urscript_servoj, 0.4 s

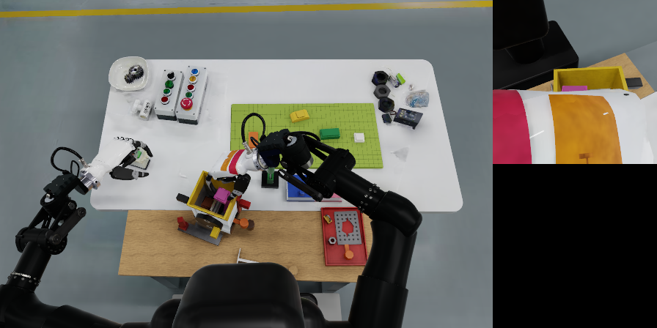R joints 91 -18 9 70 -75 37 20, 356 54 260, -69 32 -65, 41 91 1, 30, tips -71 110 181, -80 169 200, -69 120 145, -87 120 134, -108 124 127. L joints -32 59 -51 -82 80 -13 -16, 453 263 227, -6 -83 -56, 99 -12 6, 47, tips -1 134 173, 3 203 183, 17 144 132, 32 153 122, 53 161 116. Camera 19 -29 1207, 41 2 -91, 2 -100 -2
servoj([1.5887, -0.3156, 0.1506, 1.2247, -1.3120, 0.6397, 0.3481]) # right
rq_move(174) # right
set_thumb([-0.071, 0.110, 0.181]) # right
set_index([-0.080, 0.169, 0.200]) # right
set_middle([-0.069, 0.120, 0.145]) # right
set_ring([-0.087, 0.120, 0.134]) # right
set_little([-0.108, 0.124, 0.127]) # right
servoj([-0.5506, 1.0304, -0.8880, -1.4378, 1.4017, -0.2255, -0.2830]) # left
rq_move(128) # left
set_thumb([-0.001, 0.134, 0.173]) # left
set_index([0.003, 0.203, 0.183]) # left
set_middle([0.017, 0.144, 0.132]) # left
set_ring([0.032, 0.153, 0.122]) # left
set_little([0.053, 0.161, 0.116]) # left

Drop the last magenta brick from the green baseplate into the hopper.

servoj([1.5905, -0.3109, 0.1495, 1.2202, -1.3177, 0.6401, 0.3574]) # right
rq_move(108) # right
set_index([-0.080, 0.171, 0.201]) # right
rq_move(120) # left
set_index([0.003, 0.202, 0.183]) # left
